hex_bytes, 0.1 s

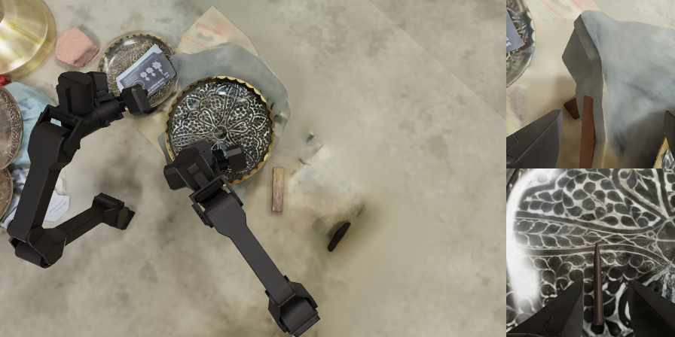R -122 832 225, -21 69 69, 96 -1 30, 22. L -282 781 356, 42 63 65, 85 -52 -4, 52. Camera 1113, 0 98 22, 100 0 0

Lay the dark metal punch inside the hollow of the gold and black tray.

7EB8316F68008008004CF800800800800800800623
